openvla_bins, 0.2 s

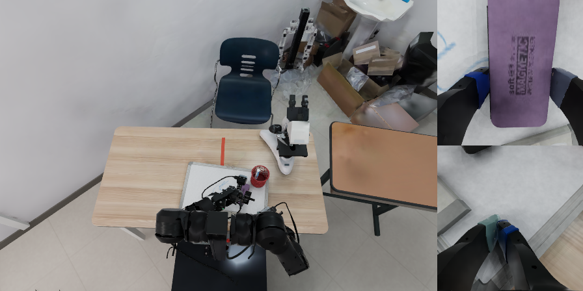R 204 344 1290, -48 -29 83, 80 -53 28, 0. L 120 257 1327, 30 19 94, 91 24 -34, 49. Camera 1316, 0 -49 -87

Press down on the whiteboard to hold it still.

128 128 128 128 128 128 0 133 129 128 128 130 129 23
